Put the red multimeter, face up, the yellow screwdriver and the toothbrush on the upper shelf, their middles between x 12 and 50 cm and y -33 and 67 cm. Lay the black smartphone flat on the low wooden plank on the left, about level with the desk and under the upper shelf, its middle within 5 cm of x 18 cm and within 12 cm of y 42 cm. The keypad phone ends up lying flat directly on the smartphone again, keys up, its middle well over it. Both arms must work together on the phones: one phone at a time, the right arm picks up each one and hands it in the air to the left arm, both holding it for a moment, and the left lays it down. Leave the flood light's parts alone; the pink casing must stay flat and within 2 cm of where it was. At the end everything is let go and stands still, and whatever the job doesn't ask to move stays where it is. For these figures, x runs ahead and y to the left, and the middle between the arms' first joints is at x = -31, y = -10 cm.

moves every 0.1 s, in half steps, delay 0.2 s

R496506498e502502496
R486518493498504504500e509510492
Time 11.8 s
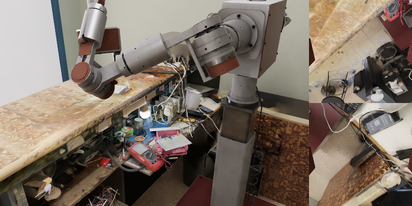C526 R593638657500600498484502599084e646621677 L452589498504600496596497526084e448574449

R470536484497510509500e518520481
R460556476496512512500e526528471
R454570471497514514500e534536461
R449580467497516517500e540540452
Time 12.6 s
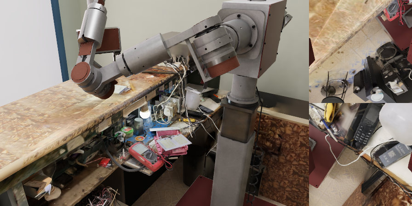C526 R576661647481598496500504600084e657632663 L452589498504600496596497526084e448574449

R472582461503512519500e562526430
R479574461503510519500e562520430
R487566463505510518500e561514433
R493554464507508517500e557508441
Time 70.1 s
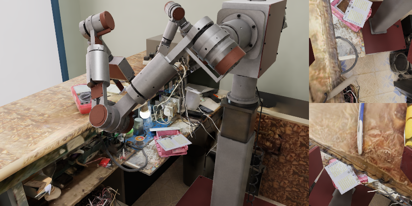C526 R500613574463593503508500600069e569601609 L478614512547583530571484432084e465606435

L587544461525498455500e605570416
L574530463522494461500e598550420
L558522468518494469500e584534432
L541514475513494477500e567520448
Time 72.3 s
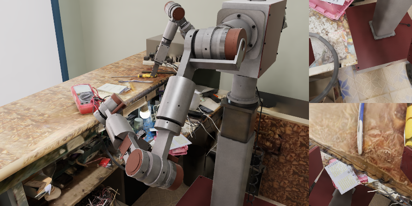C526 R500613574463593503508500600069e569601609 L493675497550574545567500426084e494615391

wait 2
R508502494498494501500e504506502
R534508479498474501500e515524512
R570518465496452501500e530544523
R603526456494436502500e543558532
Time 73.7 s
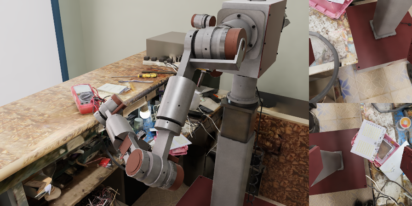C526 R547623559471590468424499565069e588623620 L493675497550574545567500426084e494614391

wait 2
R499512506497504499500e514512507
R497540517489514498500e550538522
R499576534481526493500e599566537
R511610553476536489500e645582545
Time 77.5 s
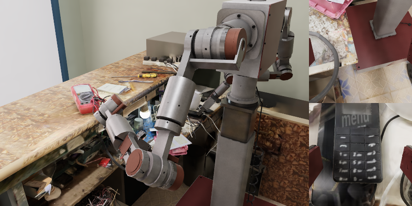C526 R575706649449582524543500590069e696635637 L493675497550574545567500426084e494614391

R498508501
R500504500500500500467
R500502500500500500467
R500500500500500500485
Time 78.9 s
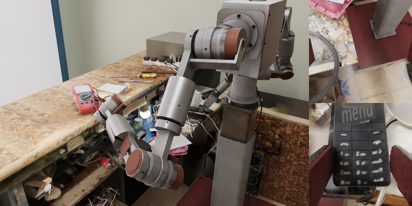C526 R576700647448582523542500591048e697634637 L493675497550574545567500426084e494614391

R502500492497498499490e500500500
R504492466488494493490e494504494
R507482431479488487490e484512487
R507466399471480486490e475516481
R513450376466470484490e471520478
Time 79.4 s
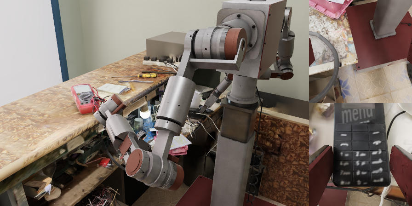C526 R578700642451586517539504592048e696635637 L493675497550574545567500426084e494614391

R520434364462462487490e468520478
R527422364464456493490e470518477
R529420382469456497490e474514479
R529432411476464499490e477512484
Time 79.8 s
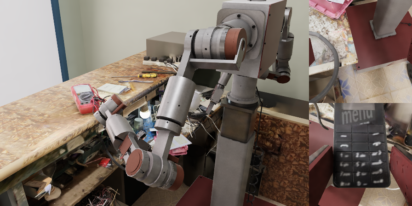C526 R582688615461590482516526595048e691638632 L493675497550574545567500426084e494614391

R519456449487478502490e488506489
R507484481496492501490e495502496
R499498496
hold
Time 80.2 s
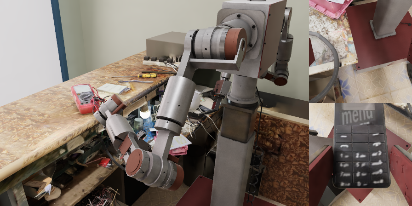C526 R587676599468586461495539592048e687640629 L493675497550574545567500426084e494614391

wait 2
R491500494e492504498
R462506472495498503490e469512494
R428510442491494508490e440522485
R398510412491490511490e411528478
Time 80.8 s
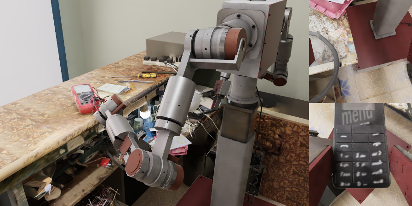C526 R585676597468586460494540591048e684641628 L493675497550574545567500426084e494614391

R376508386490486514490e382530475
R364504365493480514490e362524474
R361500345498476516490e344514472
R366494332505472518490e337500469
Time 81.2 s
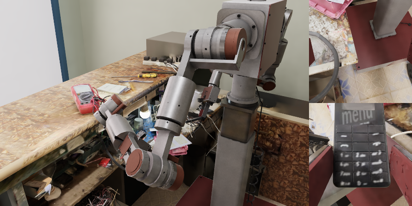C526 R562678577465580451482545587048e664646624 L493675497550574545567500426084e494614391

R380496335512468521490e336484467
R395500346520466523490e342470468
R409502364526468524490e352458469
R422506386528470524490e369450469
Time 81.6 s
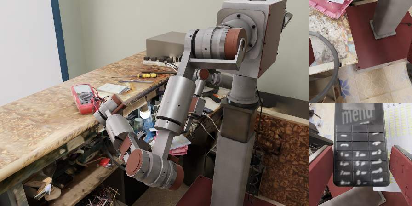C526 R536679542465578448458536583048e631645617 L493675497550574545567500426084e494614391

R433510415528474524490e390450472
R445508438524478522490e414454476
R459506460519484518490e437462482
R477502479512492511490e463478488
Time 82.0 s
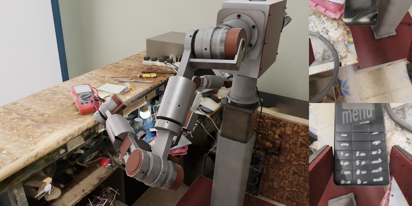C526 R520682520461582457437511577048e605636611 L493675497550574545567500426084e494614391

R491500494505496504490e487490494
hold
hold
hold
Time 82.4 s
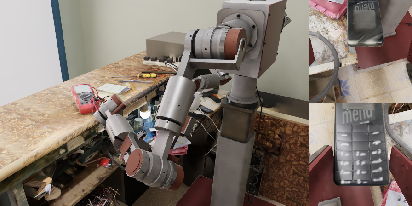C526 R515682516458582461432500574048e597632609 L493675497550574545567500426084e494615391

hold
L514514510e507512507
L547538534497496499500e525536519
L572550553499494498500e540552528
L560538547e537542523
L525514519e517518511
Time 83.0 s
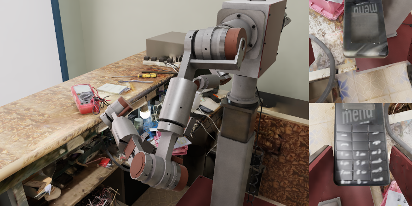C526 R515682516458582461432500574048e597632609 L499681501549575545569499428084e497618393

L505502504
hold
hold
hold
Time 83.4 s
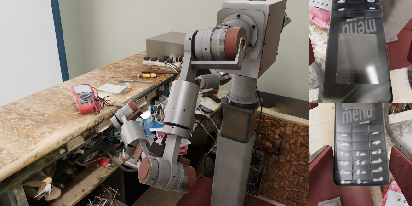C526 R515682516458582461432500574048e597632609 L506684505549574546569499428084e501623396

L498498501501498502460
L497500502501498502460
L497500502500500500471
L498500501500500500487
L498500501500500500488
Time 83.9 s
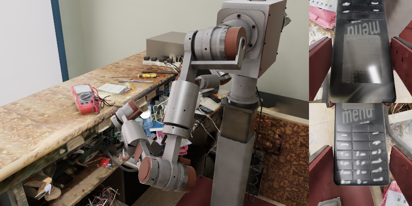C526 R515683516458582461432500574048e597632609 L505684506548574547570500428048e501623396

L500500500500500500488
L500500500500500500488
hold
R500500500500500500528
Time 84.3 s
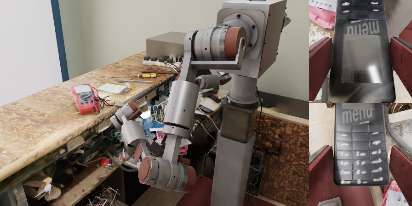C526 R515683516458582461433501574048e597632609 L505684506549574547570500428048e501623396

R499500498500500500528
R500500500500502500514
hold
hold
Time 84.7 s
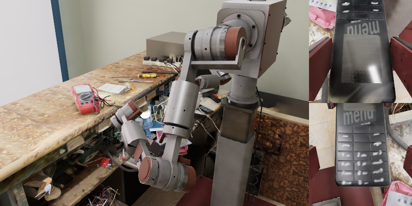C526 R515683516458582461432500574075e597632609 L505684506549574547570500428048e501623396

hold
R513466513500500500508
R528430527500500500508
R518456519e518512502
R503492505e519512485
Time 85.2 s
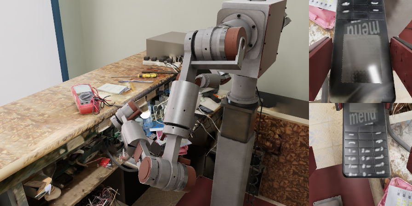C526 R518678517458582461432500573082e597632610 L505684506549574547570500428048e501623396

hold
hold
hold
hold
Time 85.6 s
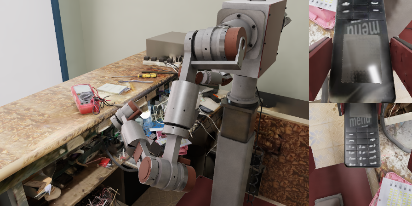C526 R519673519458582461432500574083e599633611 L505684506549574547570500428048e501623395

L490504492497494499490e506498494
L461516473494482499490e516492477
L425528449492466498490e527484458
L399534421490454499490e537476444
L384534397488450501490e541470439
L382528384487448502490e539466443
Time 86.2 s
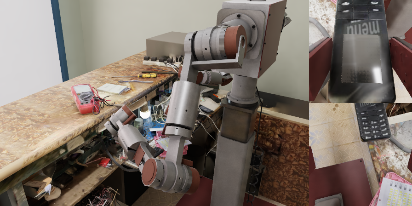C526 R519673519458582461432500574083e599633611 L492688498539576552582497443048e505621390

L393518386488454503490e536466450
L417508404491464504490e528472462
L450502440495478503490e518482476
L482502476498494501490e506492491
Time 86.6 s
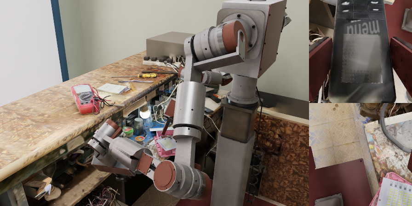C526 R519673519458582461432500574083e599633611 L468693475518581555597495476048e512615379

L497500495
hold
hold
hold
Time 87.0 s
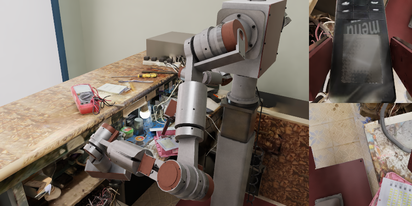C526 R519673519458582461432500574083e599633611 L464693470514582555598495482048e515614378

L438510501506474506490e520524516
L314530480520418516490e557574553
L258548436528384517490e580602591
L332546425523408509490e563580583
L440522463508462502490e526532538
L492504496502494499490
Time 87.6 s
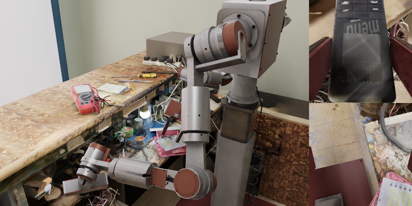C526 R519673519458582461432500574083e599633611 L428701460471574561591502541048e525626387

hold
hold
hold
hold
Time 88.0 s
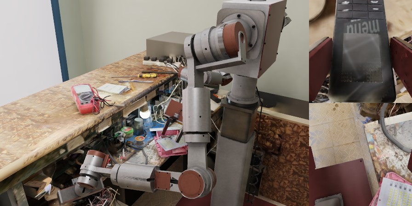C526 R519673519458582461432500574083e599633611 L424702458465572560587501550048e528630392

L499502498
L500504500
L500504500
L498504501
L498504501
L500506500
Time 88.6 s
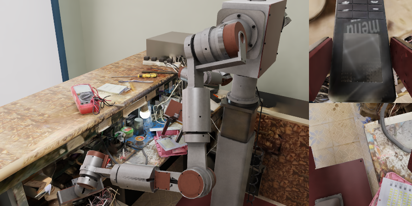C526 R519673519458582461432500574083e599633611 L424703457465572560587501550048e527630392

L500506500
L500504500
L498504501
L498504501
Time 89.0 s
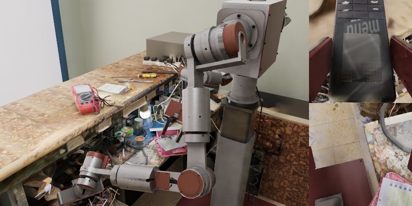C526 R519673519458582461432500574083e599633611 L424704457465572560587501549048e527630392

L500504500
L500506500
L500506500
L500504500
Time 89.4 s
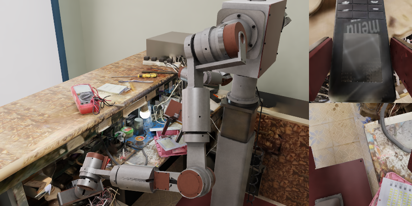C526 R519673519458582461432500574083e599633611 L424705458465572560587501549048e527630393

L500504500
L498504501
L498506501
L500506500
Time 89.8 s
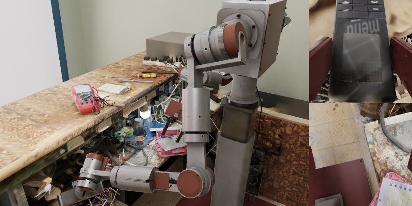C526 R519673519458582461432500574083e599633611 L424706458465572560587501549048e527630393

L500504500
L500500500
hold
hold
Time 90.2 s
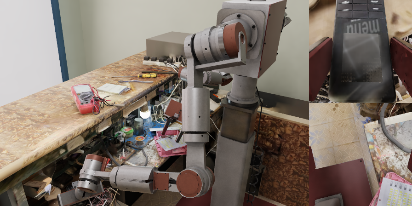C526 R519673519458582461432500574083e599633611 L423707458465572560587501549048e527630393

hold
L500500500500500500522
L500500500500500500522
L500500500500500500509
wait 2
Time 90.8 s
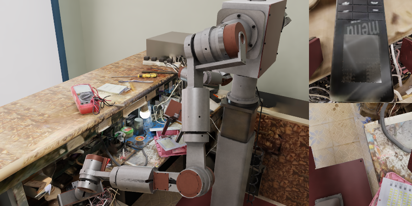C526 R519673519458582461432500574083e599633611 L423707458465572560587501549069e527630393

hold
L511464481500500500514
L521426462500500500514
L514454474
L507492493
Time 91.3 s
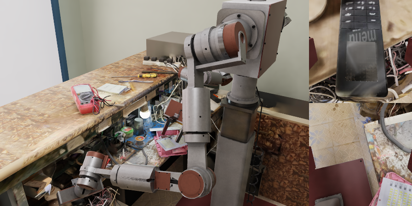C526 R519673519458582461432500574083e599633611 L424700456465571560587501550081e528629391

L502500499
hold
L508500516500506500500e497502502
L533494557501522497500e486504507
L568484602499542496500e473506513
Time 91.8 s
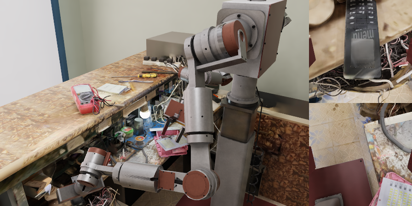C526 R519673519458582461432500574083e599633611 L426697454465572560587501549083e530627388

L601472630499560496500e463506520
L630462637499574496500e453508524
L649450626501582497500e448506527
L659444601500584500500e448504530
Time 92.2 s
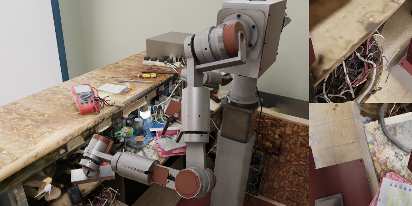C526 R519673519458582461432500574083e599633611 L445693477492573568599498514083e524628391

L654446568499584503500e450502529
L638448538499578503500e451502528
L613454514499566503500e459500525
L582466501499552503500e469498518
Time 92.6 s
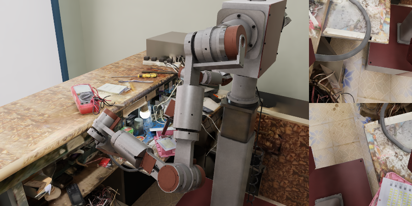C526 R519673519458582461432500574083e599633611 L478682496534573559588498452083e514629397

L547480495499530503500e482498512
L515492497501510502500e495500503
hold
hold
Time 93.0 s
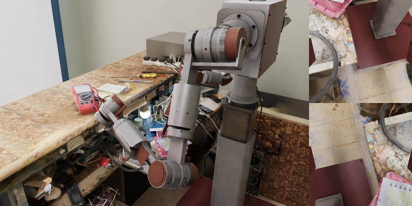C526 R519673519458582461432500574083e599633611 L493676497549574545568500427083e508629401

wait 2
R503498505496502498500e507504503
R516494521488508493500e532518508
R528492546479518487500e563536516
R541494576473526482500e595546523
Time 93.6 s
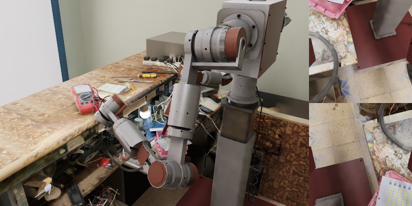C526 R519673520458582460434503575083e602635612 L493675497550574545567500426083e508629401

R555496608471532481500e623550526
R569504636473538482500e646548528
R584512658478540481500e659536529
R600518671484540484500e666522529
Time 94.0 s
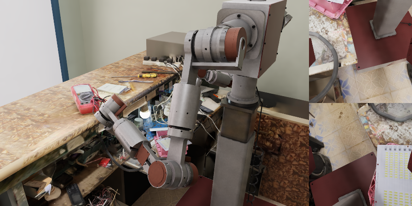C526 R529671539459578452452526584083e623643616 L493675497550574545567500426083e508629401

R611520671493536486500e663508528
R615516654500530486500e645494523
R605512629504524488500e624486521
R585506595504518492500e595482516
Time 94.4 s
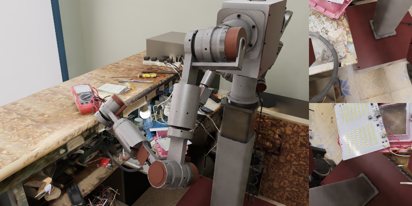C526 R550673574455578457480538590083e656648622 L493675497550574545567500426083e508629401

R554502555504510495500e557488510
R521502520e519496504
R502502503
hold
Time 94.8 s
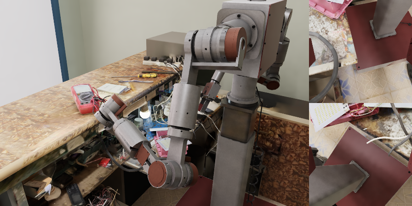C526 R565675591455582464493537593083e674645625 L493675497550574545567500426083e508629401

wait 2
R499506510503504501500e504498499
R494526535507516500500e519496499
R491552566512530499500e532492498
R496570594516540499500e545488499
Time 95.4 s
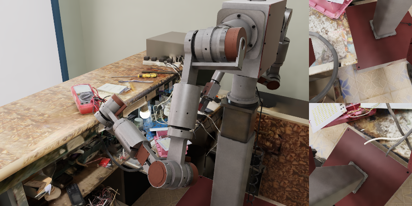C526 R565676594453582467496535594083e676645625 L493675497550574545567500426083e508629401

R506578616523544502500e554484498
R518576628528542506500e561480498
R531568626529536507500e564478498
R538556614530528509500e559476499
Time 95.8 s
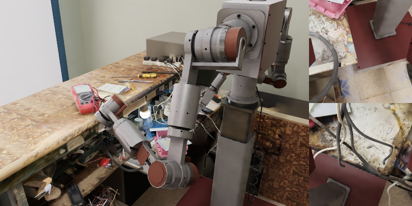C526 R564690616445584495525522594083e685642625 L493675497550574545567500426083e508629401

R538542597528520510500e555476499
R535530575524514511500e547478498
R529520550517508508500e536482500
R519512526509502503500e522488500
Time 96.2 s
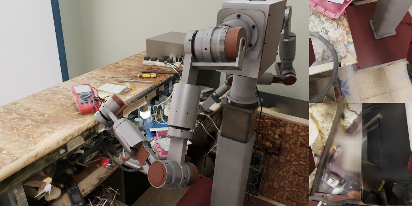C526 R571701640441577524543505590083e697637624 L493675497550574545567500426083e508629401

R506504508e509496499
hold
hold
hold
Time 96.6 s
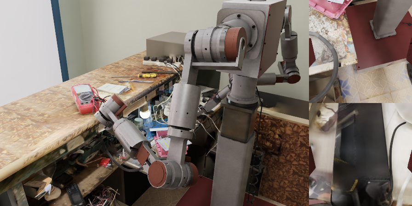C526 R574703645440574530545501589083e700635625 L493675497550574545567500426083e508629401

hold
R495508503497498492500
R487518506493498486500
R481520508492498484500
R486514504494498487500
R484512506
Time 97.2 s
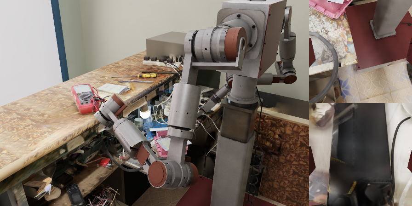C526 R573706646445579527544500590083e697637627 L493675497550574545567500426083e508629401

R486518507
R489516505
R491510504
R492508503
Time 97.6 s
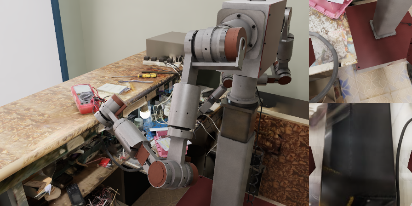C526 R571710647449582525544500590083e691639630 L493675497550574545567500426083e508629401

R496504501500500500471
R497500499500500500471
R500500500500500500489
R500500500500500500489
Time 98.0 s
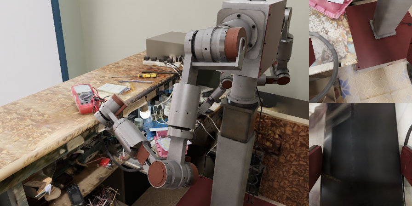C526 R569711647449582525544500590066e690639630 L493675497550574545567500426083e508629401

R500500500500500500489
R527470487
R554440473
R537464483
R509494496
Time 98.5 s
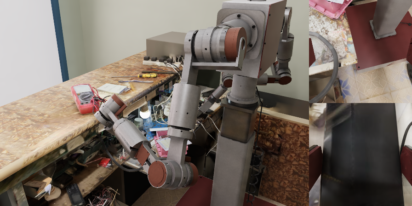C526 R572707645448582525543500590067e692638629 L493675497550574545567500426083e508629401

hold
hold
hold
R501498494496500498490e497502499
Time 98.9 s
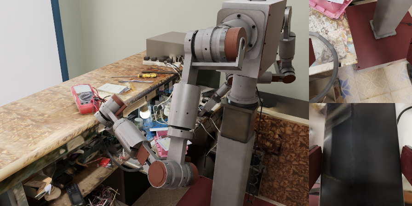C526 R576705643449583524543500590067e696637629 L493675497550574545567500426083e508629401

R504490471488496493490e493504500
R509478438479488487490e487506499
R513464412470480484490e481508496
R517448388466470484490e478510496
R525432375465460487490e476510497
